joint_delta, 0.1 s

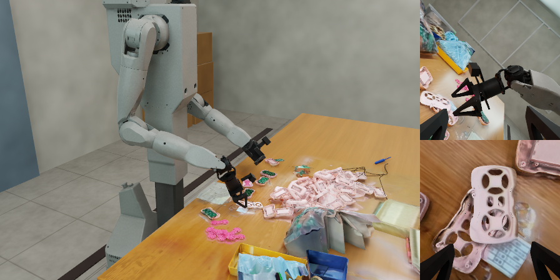R joints 10 -7 7 84 21 -40 29, 461 -174 34, 40 23 -89, 48 -88 0, 75. L joints -2 11 -8 -62 31 13 83, 447 72 171, 23 -95 21, -71 -1 71, 75. Torso joints -82. Base. Camera 833 -1637 885, -32 88 -34, 94 34 0

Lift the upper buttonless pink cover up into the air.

R488502494474488521507499 L500500500500500500500499 B500500500
